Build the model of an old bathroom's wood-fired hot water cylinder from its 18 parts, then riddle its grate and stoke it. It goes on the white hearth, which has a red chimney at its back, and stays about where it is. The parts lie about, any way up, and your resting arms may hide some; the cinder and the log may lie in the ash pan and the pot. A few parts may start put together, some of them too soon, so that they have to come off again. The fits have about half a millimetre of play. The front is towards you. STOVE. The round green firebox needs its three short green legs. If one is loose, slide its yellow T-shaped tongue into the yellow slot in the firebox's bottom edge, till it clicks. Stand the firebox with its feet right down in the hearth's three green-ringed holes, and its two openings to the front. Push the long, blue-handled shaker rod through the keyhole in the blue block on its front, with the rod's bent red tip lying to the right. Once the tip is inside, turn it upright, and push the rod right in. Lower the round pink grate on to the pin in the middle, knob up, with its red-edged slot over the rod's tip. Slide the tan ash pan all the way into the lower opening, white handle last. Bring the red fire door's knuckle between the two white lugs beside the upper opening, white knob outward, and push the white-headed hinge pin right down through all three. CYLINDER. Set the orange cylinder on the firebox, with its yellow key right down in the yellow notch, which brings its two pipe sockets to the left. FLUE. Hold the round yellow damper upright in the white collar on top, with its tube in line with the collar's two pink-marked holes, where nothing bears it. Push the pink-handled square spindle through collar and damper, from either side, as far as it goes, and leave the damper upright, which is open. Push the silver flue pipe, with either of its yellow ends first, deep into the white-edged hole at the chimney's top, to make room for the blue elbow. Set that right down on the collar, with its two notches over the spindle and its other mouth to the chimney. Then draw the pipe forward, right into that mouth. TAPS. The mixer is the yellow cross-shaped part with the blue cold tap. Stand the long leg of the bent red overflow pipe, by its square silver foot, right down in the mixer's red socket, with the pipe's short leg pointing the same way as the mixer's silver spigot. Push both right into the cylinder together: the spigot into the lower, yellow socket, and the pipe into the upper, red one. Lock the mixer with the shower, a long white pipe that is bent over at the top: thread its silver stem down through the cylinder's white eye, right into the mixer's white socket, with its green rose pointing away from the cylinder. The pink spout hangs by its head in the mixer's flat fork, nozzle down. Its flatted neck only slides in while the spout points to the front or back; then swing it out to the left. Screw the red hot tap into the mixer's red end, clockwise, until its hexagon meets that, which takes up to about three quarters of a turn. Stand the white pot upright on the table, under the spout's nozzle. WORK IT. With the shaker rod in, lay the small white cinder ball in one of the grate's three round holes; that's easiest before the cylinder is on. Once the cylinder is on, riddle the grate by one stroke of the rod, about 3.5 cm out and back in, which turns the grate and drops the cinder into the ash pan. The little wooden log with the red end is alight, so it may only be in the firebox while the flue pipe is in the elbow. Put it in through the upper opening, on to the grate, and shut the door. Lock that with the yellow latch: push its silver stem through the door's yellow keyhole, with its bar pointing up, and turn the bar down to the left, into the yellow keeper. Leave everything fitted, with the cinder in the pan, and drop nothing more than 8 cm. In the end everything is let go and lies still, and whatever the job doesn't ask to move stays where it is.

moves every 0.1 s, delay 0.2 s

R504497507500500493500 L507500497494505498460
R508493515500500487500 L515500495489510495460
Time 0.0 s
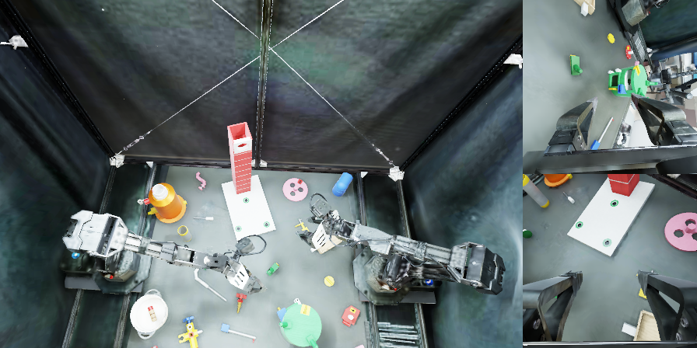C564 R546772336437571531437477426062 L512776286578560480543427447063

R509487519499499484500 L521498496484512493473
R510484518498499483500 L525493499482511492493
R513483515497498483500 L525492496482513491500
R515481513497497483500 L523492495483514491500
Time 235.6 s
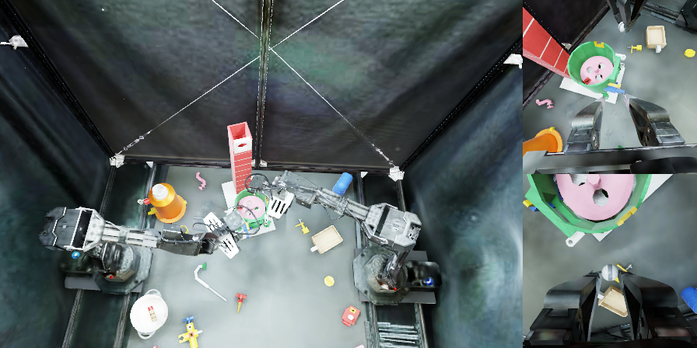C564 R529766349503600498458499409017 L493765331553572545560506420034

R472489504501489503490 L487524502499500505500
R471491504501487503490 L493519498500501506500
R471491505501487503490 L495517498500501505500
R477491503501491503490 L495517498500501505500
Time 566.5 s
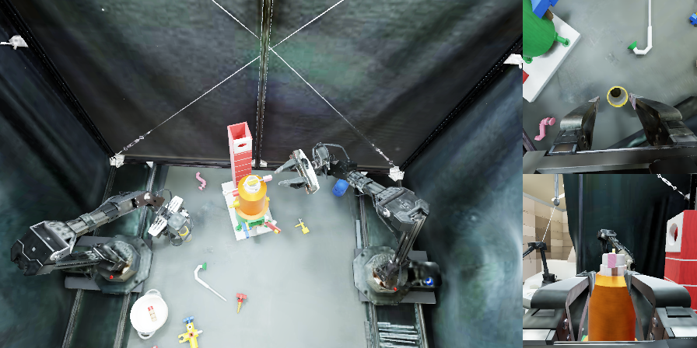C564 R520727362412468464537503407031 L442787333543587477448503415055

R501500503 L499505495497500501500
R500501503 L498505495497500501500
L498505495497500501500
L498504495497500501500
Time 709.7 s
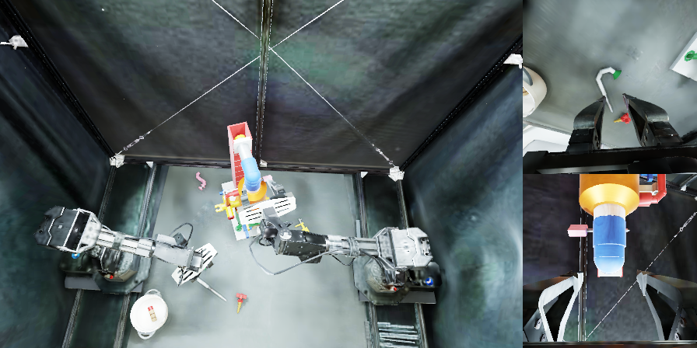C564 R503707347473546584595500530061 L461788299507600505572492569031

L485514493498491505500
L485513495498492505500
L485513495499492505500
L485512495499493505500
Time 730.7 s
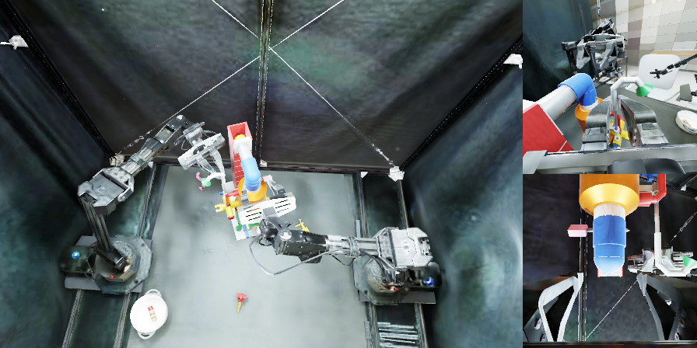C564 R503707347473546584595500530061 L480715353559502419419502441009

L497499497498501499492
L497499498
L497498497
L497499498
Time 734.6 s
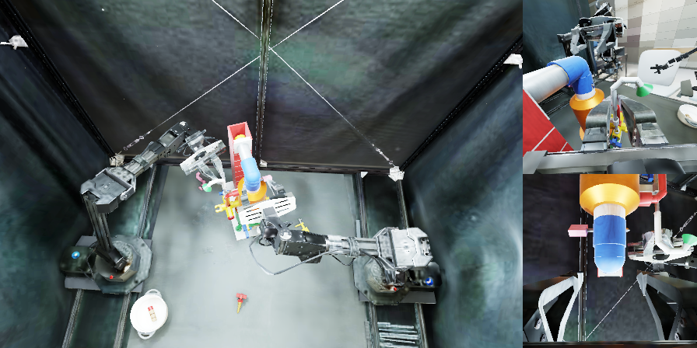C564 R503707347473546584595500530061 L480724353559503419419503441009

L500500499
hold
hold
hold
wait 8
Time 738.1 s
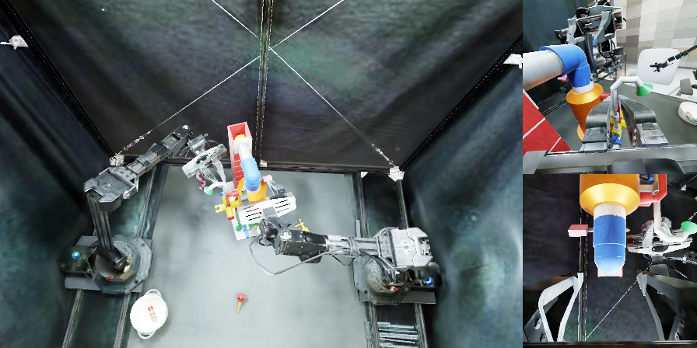C564 R503707347473546584595500530061 L480729353558503418418502442009

L499503500
L499503500
L499503500
L499504500
L499504500
L499503500
L499504500
L499504500
L500501501
L501499503
L501500502500500500526
L500500502500500500526
L493501512500500501519
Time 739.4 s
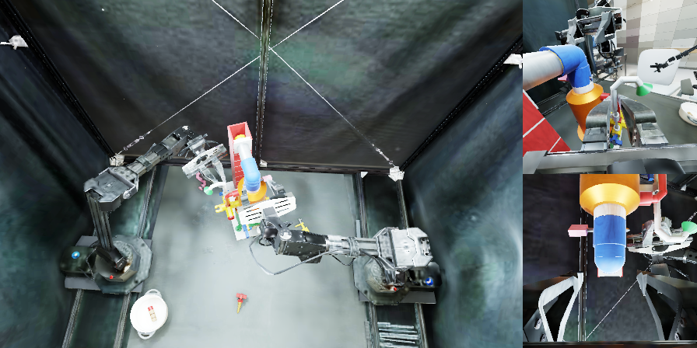C564 R503707347473546584595500530061 L480729353558502418418503442012

L485502523
L478500534
L473498540501497501500
L478498532
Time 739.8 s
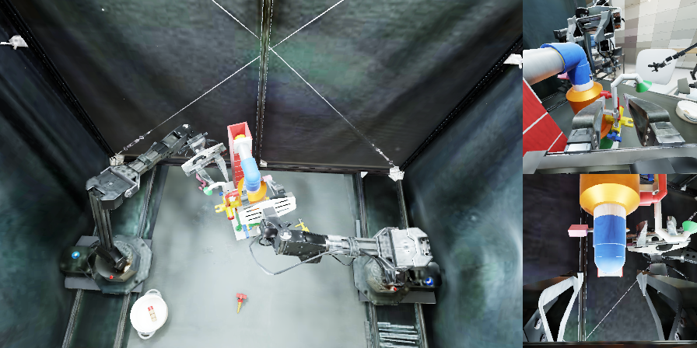C564 R503707347473546584595500530061 L478730355556502417417502444034

L485491520507497505500
L491485511512497509500
L494485507516497513500
L494485506518497514500
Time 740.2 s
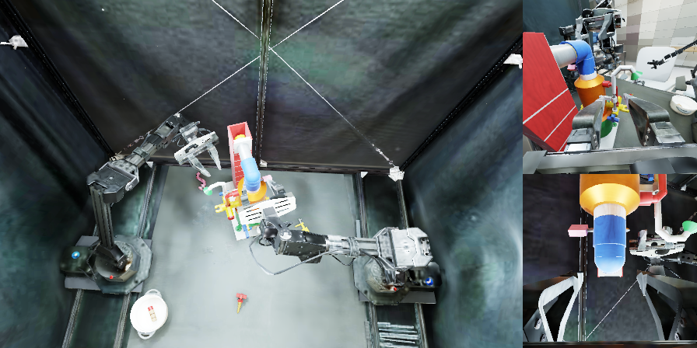C564 R503707347473546584595500530061 L473729364558508419418500442034

L493491507518497515500
L492496508518497515500
L492501509518497515500
L492505509518497515500
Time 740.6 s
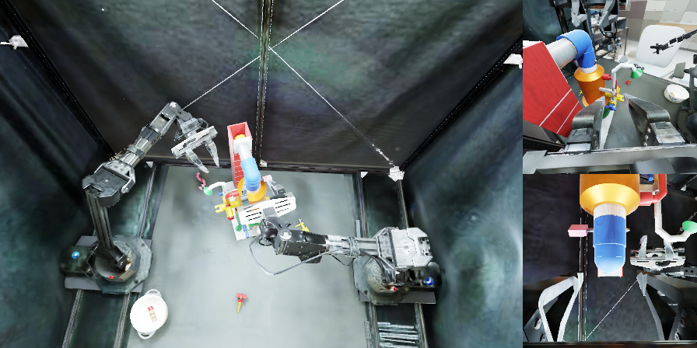C564 R503707347473546584595500530061 L471728366556533424420496440034

L491509511518497514500
L490513512518497515500
L489518512518497515500
L488522512518498515500
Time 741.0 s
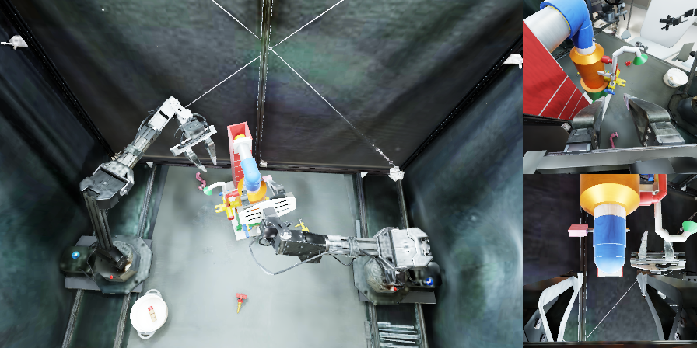C564 R503707347473546584595500530061 L468733370549557434423493437034

L487526513517497515500
L486528514517497516500
L486529515517497516500
L487531514517497516500
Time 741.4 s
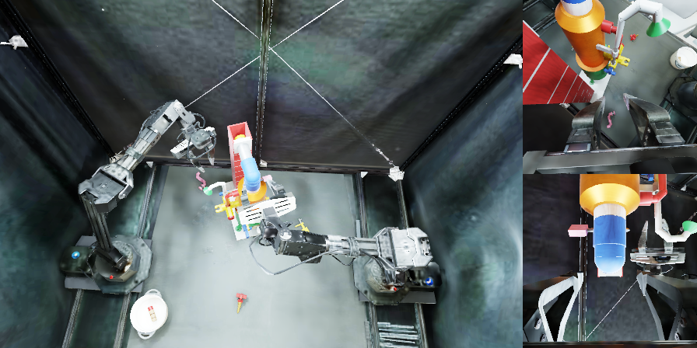C564 R503707347473546584595500530061 L465742374537578449426492433034

L486533515517497516500
L486534515517497516500
L486536515517497516500
L486535514517497516500
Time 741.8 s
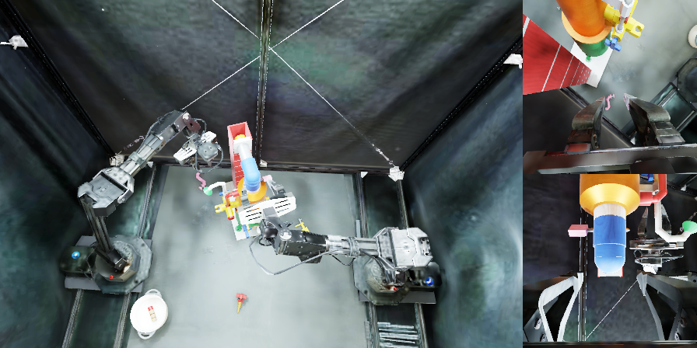C564 R503707347473546584595500530061 L461755379522592467430491429034

L490521510511498510500
L490521509510498509500
L488528511511498512500
L491525510510498510500
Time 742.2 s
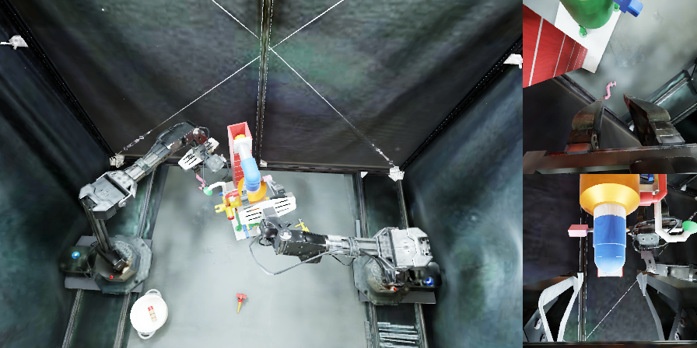C564 R503707347473546584595500530061 L458767383507598483433492427034

L492528509511499512500
L489534511513498515500
L489537511515498517500
L490536510515498516500
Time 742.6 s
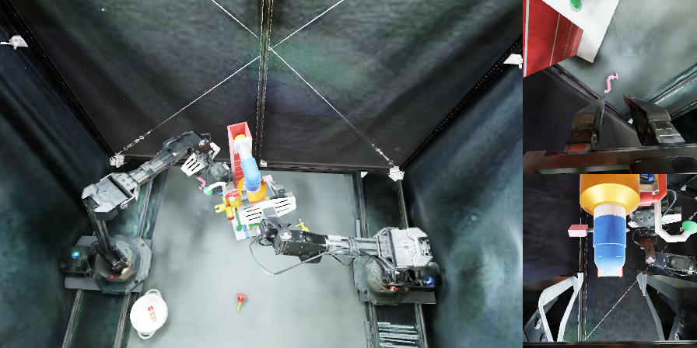C564 R503707347473546584595500530061 L455776386494600497435494424034

L492524508511499511500
L493520507510499510500
L492519507510499511500
L493520506510499511500
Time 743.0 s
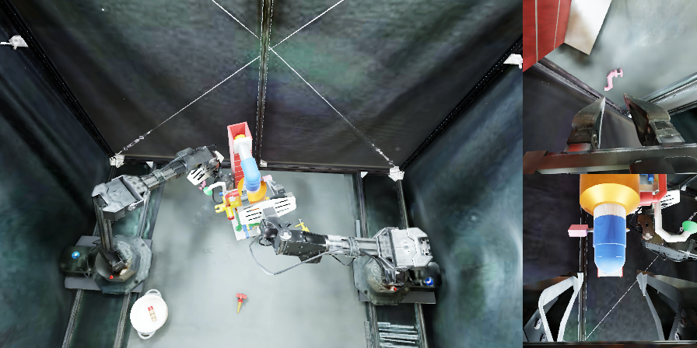C564 R503707347473546584595500530061 L454786389478597512438496422034

L495513504507500507500
L495511504506500507500
L495511504506499507500
L495511503506499507500
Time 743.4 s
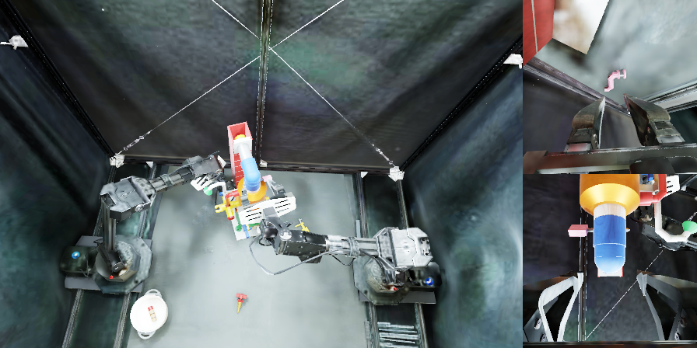C564 R503707347473546584595500530061 L453792390469593521439498421034

L496510502506499507500
L496509503506499507500
L496507502504499505500
L497502504503500503500
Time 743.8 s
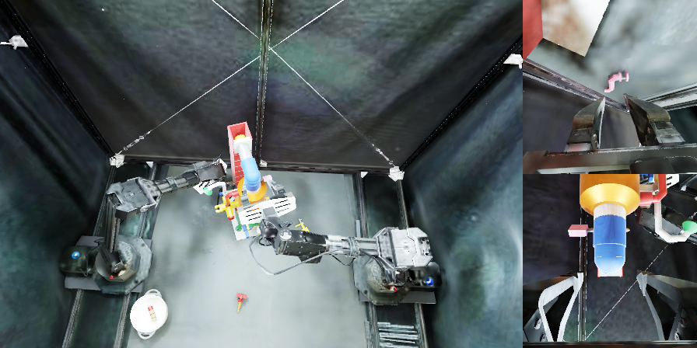C564 R503707347473546584595500530061 L452795390462588527441499420034

L497498505502500500500
L497498505
L497498503
L497498503
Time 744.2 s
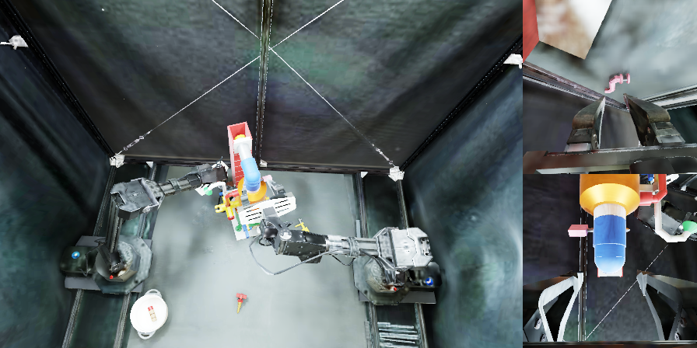C564 R503707347473546584595500530061 L452796391460587529440500420034

L497497504
L497497504
L496498503
L496497504
L497498504
L497498504
L496497504
L497498503
L497498503
L496497504
L497498503
L497498503
L497497504
L491506507501499501500
L487512510502498502500
L485514510501498502500
L484515510
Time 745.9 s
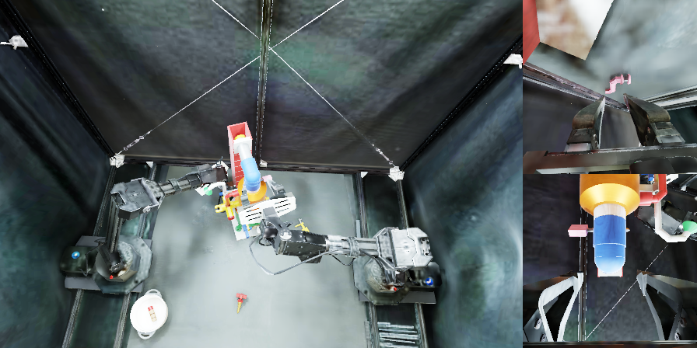C564 R503707347473546584595500530061 L452797391460587530440500420034

L484514510
L486512509
L489507508
L490507507
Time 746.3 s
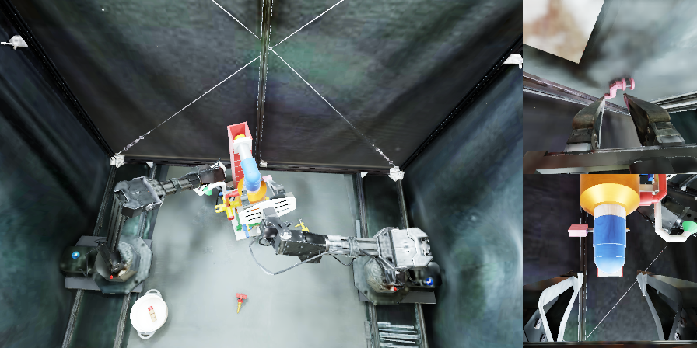C564 R503707347473546584595500530061 L449802393459586530440499420034

L490507507
L489507507
L490505506
L493501506
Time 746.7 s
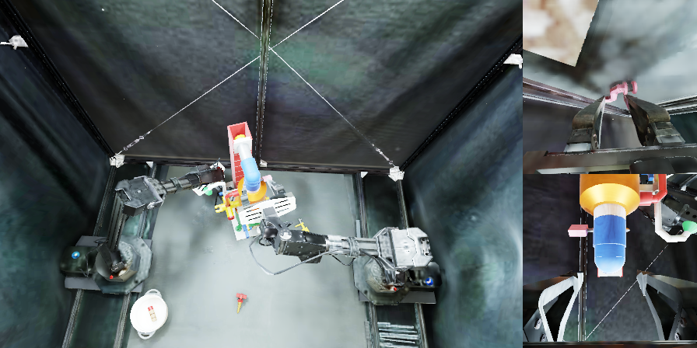C564 R503707347473546584595500530061 L448805394459586530440499420034

L496498505502499500500
L496497506
L496498505
L496498504
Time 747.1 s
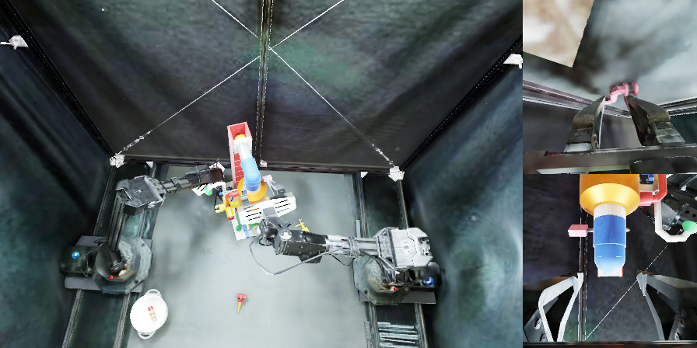C564 R503707347473546584595500530061 L448805394459586530440500420034

L496498504
L496498504
L495498504
L496497505
L496498504
L496498503
L496498504
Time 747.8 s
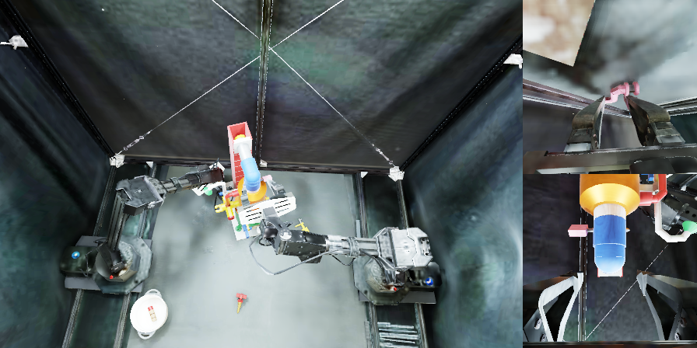C564 R503707347473546584595500530061 L448805395459586531440500420034

L496498504
L496498504
L496498504
L496498504
L495499503
L496498503
L498499502
L499498501
L498499501
L498499501
L499498501
L499498501
hold
hold
L498499501
hold
L499498501
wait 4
L499499501500499499467
L499499501500500500467
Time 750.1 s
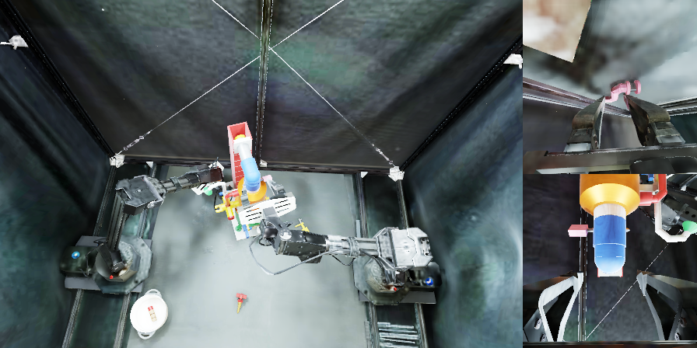C564 R503707347473546584595500530061 L447805395459586531441500419034

L499499501500499500482
L501499500500500500490
L501499500500500499490
L500499500500500499490
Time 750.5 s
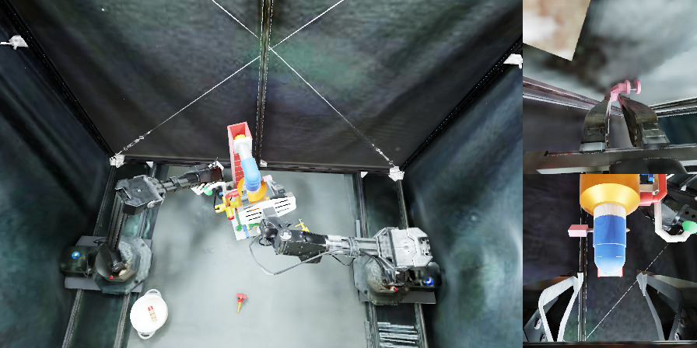C564 R503707347473546584595500530061 L447805395459586530441500419012

hold
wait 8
L492485499
L484472497499499499490
L475473490497496498490
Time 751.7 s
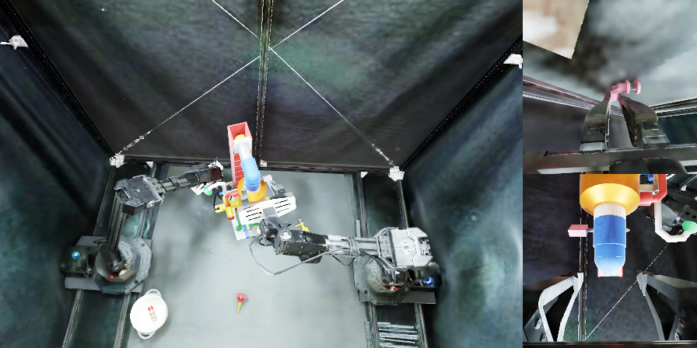C564 R503707347473546584595500530061 L446804395459586530441501419012

L469481483495494497490
L471490480494494497490
L472492477493493496490
L471494474492493496490
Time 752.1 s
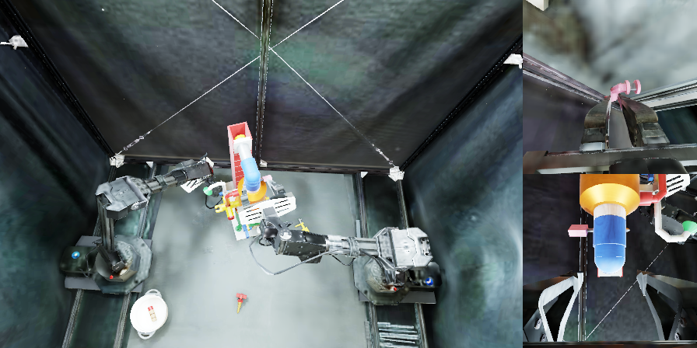C564 R503707347473546584595500530061 L438796392461588526445500416012

L470494472492492495490
L477497479494494497490
L478497478493493496490
L477497473491492496490
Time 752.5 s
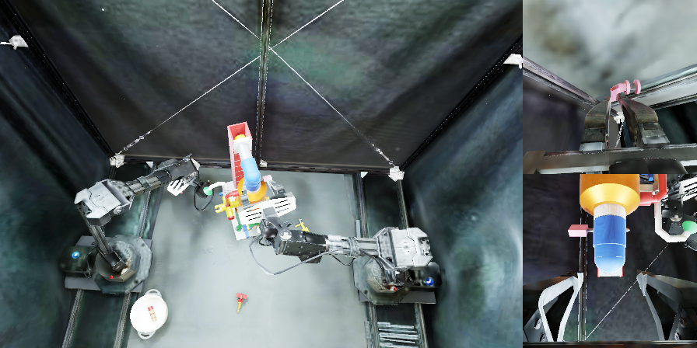C564 R503707347473546584595500530061 L427793384464592515453496412012

L474496471490491495490
L474496467489490494490
L476497465488488493490
L482499471489490494490
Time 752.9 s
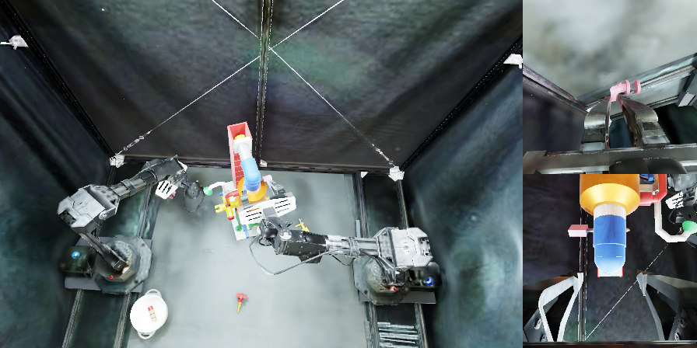C564 R503707347473546584595500530061 L419790375469595503462490408012

L484499469488489494490
L485499465486488493490
L489499463485486491490
L493500463484485491490
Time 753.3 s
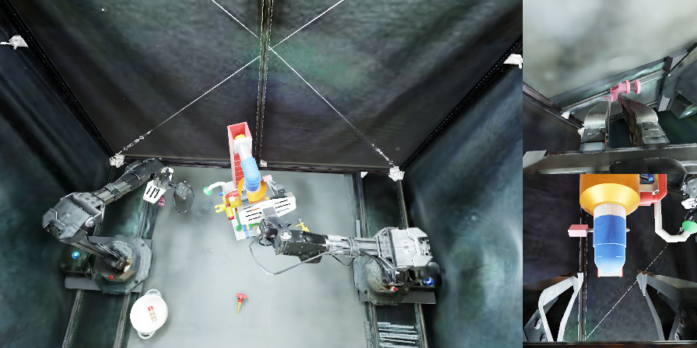C564 R503707347473546584595500530061 L411788365478597487474481405011

L499501464484485491490
L503501466483485490490
L508502468483485490490
L512501470484485490490
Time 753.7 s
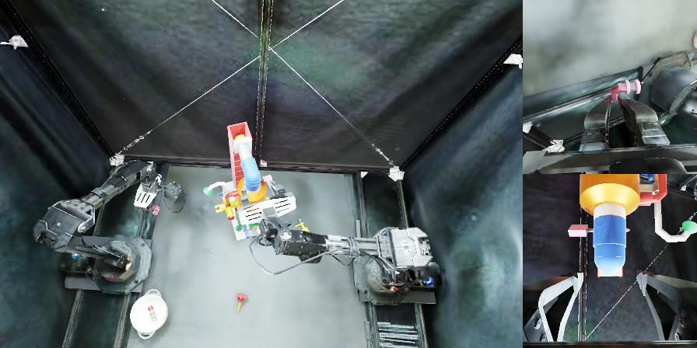C564 R503707347473546584595500530061 L409787353492595468489468406011

L513502475486488492490
L512502481488490494490
L511503484488491495490
L511504485489491495490
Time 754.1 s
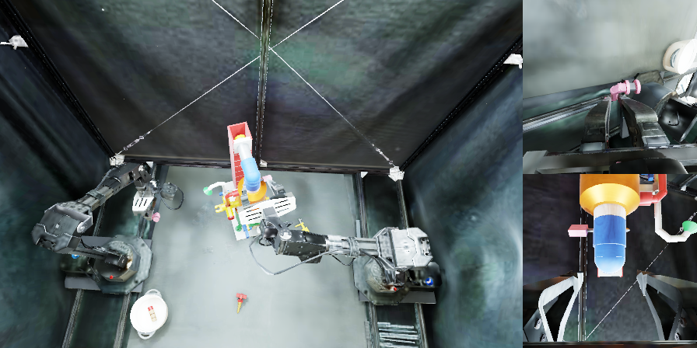C564 R503707347473546584595500530061 L412786344509589455500454411011

L516504482486489494490
L522503480484486492490
L527501480483485491490
L530500481482484491490
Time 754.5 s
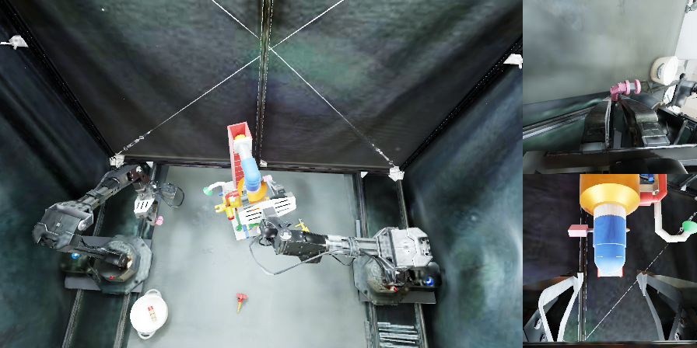C564 R503707347473546584595500530061 L416786339521582447507445417012

L533500482482485490490
L535499484483485490490
L536498486483485490490
L536497488482485491490
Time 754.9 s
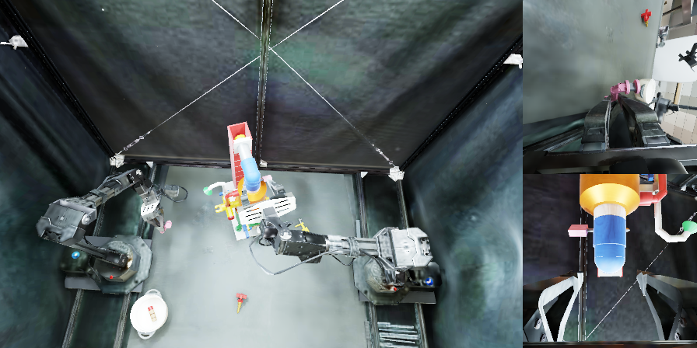C564 R503707347473546584595500530061 L426785333540569439515430430012

L537496489482485491490
L539495491483485490490
L539493493483485490490
L538492494483485490490
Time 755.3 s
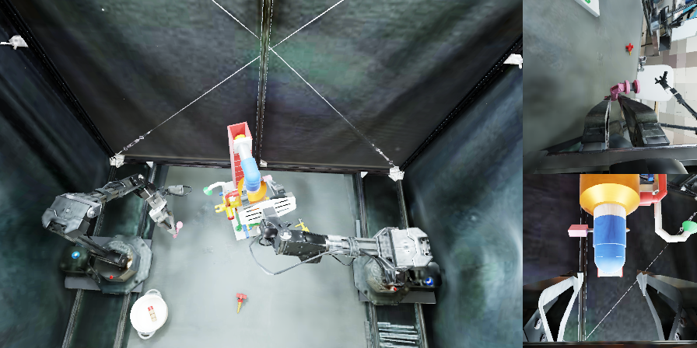C564 R503707347473546584595500530061 L436783330557555438518419445012

L537489496482485491490
L536488498483485491490
L535486500483485490490
L534484502483485490490
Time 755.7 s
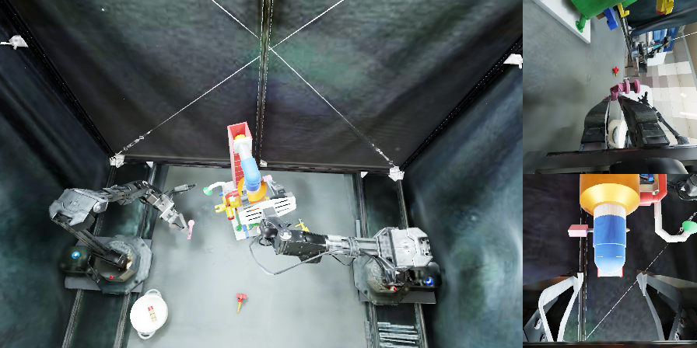C564 R503707347473546584595500530061 L451779329575534444516408465012

L532482504483485490490
L530480505483485491490
L527476508483485490490
L525473510484486490490
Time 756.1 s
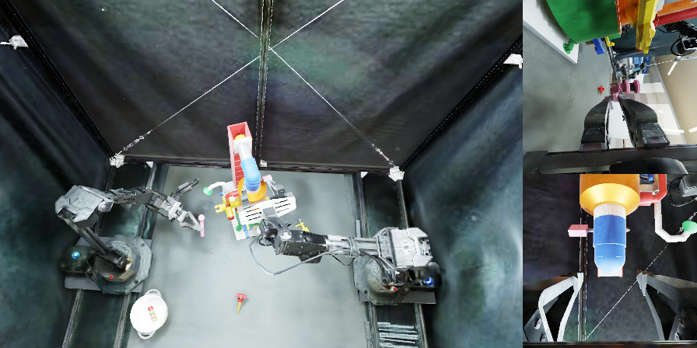C564 R503707347473546584595500530061 L461773331587517454510402482012

L516483507490491493490
L508494503496496497490
L503501500
L502502498
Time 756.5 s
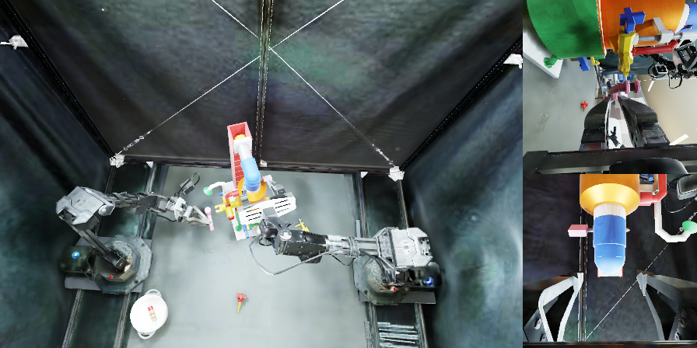C564 R503707347473546584595500530061 L469764334595501468501400499012

L502503497
L502503497
L502503497
L502503497
L502503498
L502503497
L502503497
L502503497
L502503497
L502503497
L502503497
L501503498
L500503498
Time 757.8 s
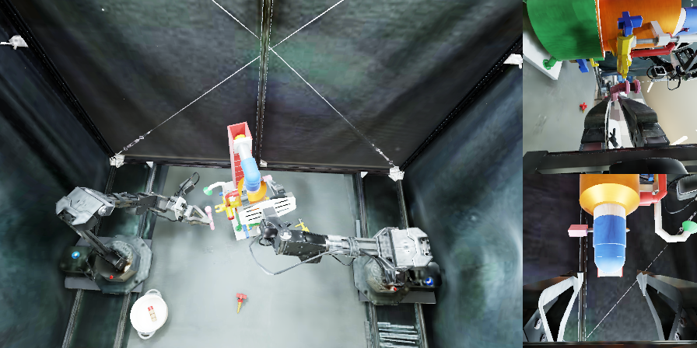C564 R503707347473546584595500530061 L470763335595501469501400500012

L500502499
L500503499
L500502499
L501503499
L501503499
L501503500
L500503499
L500503499
L500502499
L501502499
L500503499
L500502499
L502503499498499499490
L504505498497499499490
L505506498497498499490
L505506498498498498490
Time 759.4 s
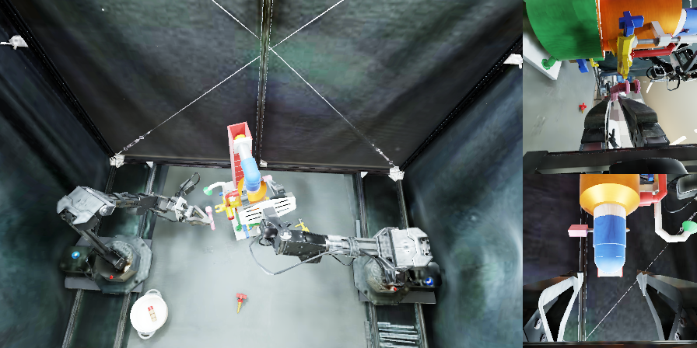C564 R503707347473546584595500530061 L470763335595500469500400501012

L506505500
L506504503
L504503503
L502502502
